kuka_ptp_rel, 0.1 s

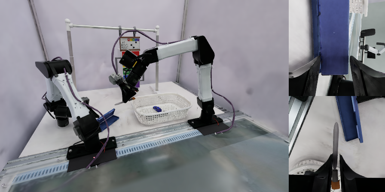R joints 74 103 89 -40 -11 -44, 121 133 160, -2 60 -80, 86 42 29, 10. L joints 33 125 57 -88 50 85, 165 283 48, -7 -96 -26, -26 -23 94, 50. Camera -499 243 456, 86 -30 -40, -33 -94 0

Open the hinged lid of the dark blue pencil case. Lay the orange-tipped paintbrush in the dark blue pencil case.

R: PTP_REL {A1 0.16, A2 0.82, A3 -1.08, A4 2.15, A5 0.06, A6 -1.11}
R: GRIP(6.8)
L: GRIP(47.6)
